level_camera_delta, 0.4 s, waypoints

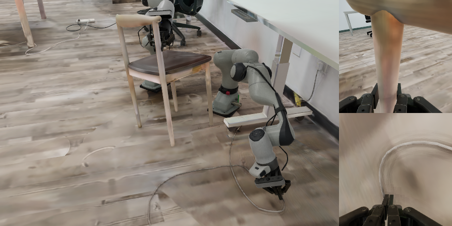R 518 1082 902, 40 89 -21, -86 44 25, 4. L -53 507 1293, -13 33 -93, -98 9 17, 31. Camera 1107, 0 56 83, 100 0 0

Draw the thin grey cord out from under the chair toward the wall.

R567490486489494477496 L500500500500500500470
